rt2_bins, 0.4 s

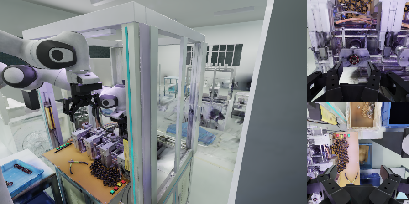R 327 -256 652, -1 2 -100, -100 5 1, 85. L 621 -216 420, 10 1 -99, 0 100 1, 48. Camera 7 -815 897, 80 52 -29, 55 -84 0

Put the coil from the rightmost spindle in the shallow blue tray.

0 128 128 128 128 128 128 0 130 125 105 128 128 128 111
